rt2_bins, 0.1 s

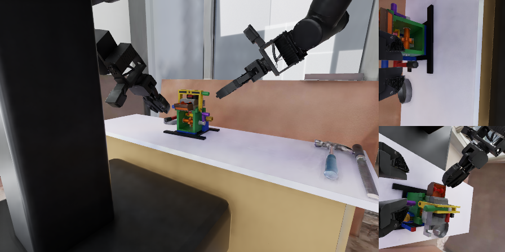R 264 -155 169, -19 80 -57, 97 23 0, 35. L 191 55 105, 69 -1 -72, -2 100 -3, 12. Camera -368 -459 231, 80 55 -25, 57 -82 0

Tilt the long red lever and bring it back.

0 128 128 128 128 128 128 145 128 129 126 130 129 130 218
